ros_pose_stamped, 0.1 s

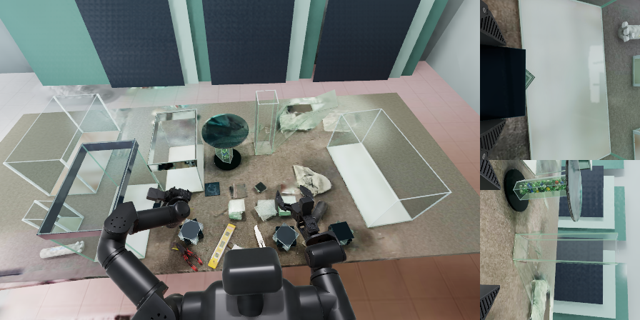R 482 -220 253, 95 18 -24, 18 -98 -1, 108. L 472 429 113, 4 59 -81, 100 -7 -1, 89. Camera -62 15 1178, 62 -2 -79, -6 -100 -3
right_pose: {position: {x: 0.4824, y: -0.2202, z: 0.2527}, orientation: {x: -0.786, y: -0.070, z: -0.612, w: 0.060}}
right_gripper: {position: 0.1078}
left_pose: {position: {x: 0.4716, y: 0.4291, z: 0.1133}, orientation: {x: -0.698, y: -0.646, z: -0.223, w: 0.214}}
left_gripper: {position: 0.0893}

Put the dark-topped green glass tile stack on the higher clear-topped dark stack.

left_pose: {position: {x: 0.4734, y: 0.4290, z: 0.1154}, orientation: {x: -0.697, y: -0.647, z: -0.226, w: 0.211}}
left_gripper: {position: 0.0485}
